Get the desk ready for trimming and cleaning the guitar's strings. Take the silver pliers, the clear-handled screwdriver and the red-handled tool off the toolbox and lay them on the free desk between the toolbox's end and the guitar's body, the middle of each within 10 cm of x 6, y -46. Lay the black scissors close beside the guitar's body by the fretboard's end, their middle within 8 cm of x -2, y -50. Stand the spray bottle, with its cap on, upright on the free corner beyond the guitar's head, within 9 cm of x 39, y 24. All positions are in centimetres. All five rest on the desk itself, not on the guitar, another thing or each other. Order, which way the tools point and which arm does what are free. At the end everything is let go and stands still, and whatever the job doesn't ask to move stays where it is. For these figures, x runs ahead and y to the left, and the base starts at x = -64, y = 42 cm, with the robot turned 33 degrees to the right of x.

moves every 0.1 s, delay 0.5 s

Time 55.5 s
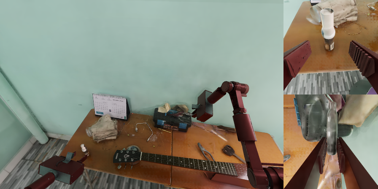C539 R579659399481594527529479594015e604627297 L414673341521560578597500475060e388641192 E500539

hold
R502501495499503500500e501503497
R509503483499510500500e503511485
R518504468500517500500e505521471
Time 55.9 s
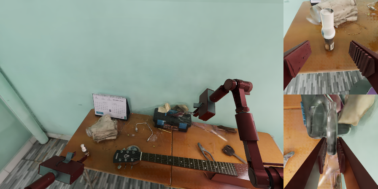C539 R580656398481594527529479593015e605627297 L414673341521560578597500475060e388641192 E500539

R523504458500522499500e506525462
R524504454500523499500e507523460
R520502459501520499500e506519464
R513502472501513499500e504512475
R505502488500504500500e501505490
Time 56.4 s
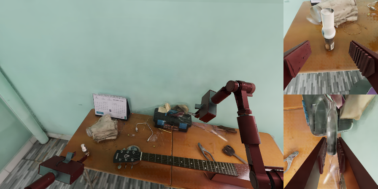C539 R585656389486594530547479586015e606632289 L414673341521560578597500475060e388641192 E500539

R502501497
hold
hold
hold
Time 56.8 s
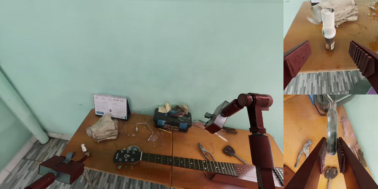C540 R596662371495594533566479572015e612643275 L418678338521559578597500474060e392646189 E500539

R504519494500505500500e500506486
R513558478500515500500e502519452
R519583461499520500500e503523428
R516567463499515499500e503515440
R507529481500505499500e502505472
R502506495
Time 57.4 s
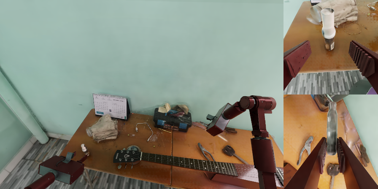C539 R594659374495594534569478569015e609641271 L414673341521559578597500475060e388641192 E500539

hold
hold
hold
R500502500
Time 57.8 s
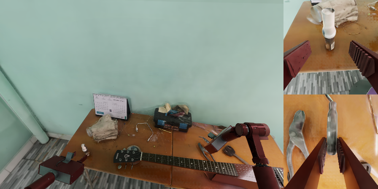C540 R604690357503594533582479554015e614652250 L418678339521559578597500474060e392646189 E500539

R500504500
R499504500
R500504500
R500504500
R500503500499501500500
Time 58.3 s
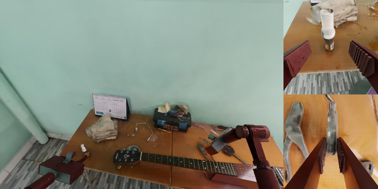C539 R600685361503594534581478554015e611647252 L414673341521559578597500475060e388641192 E500539

R500503500
R500504500
R499504500
R500504500
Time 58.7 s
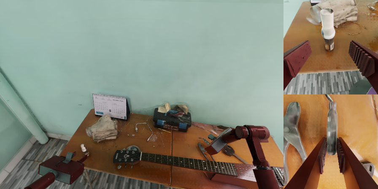C539 R600686361503594534582478554015e611647252 L414673341521559578597500475060e388641192 E500539

R500502500
hold
hold
hold
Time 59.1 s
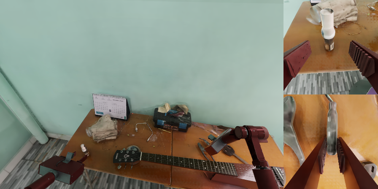C539 R601688361504594533582478553015e610647252 L414673341521559578597500475060e388641192 E500539

R500500499500500500514
R500500499500500500514
R500500500500500500505
hold
hold
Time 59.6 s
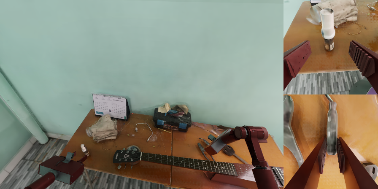C539 R601688362504594533582478553015e610647251 L414673341521559578597500475060e388641192 E500539

hold
R500496498
R500492497
R500491497
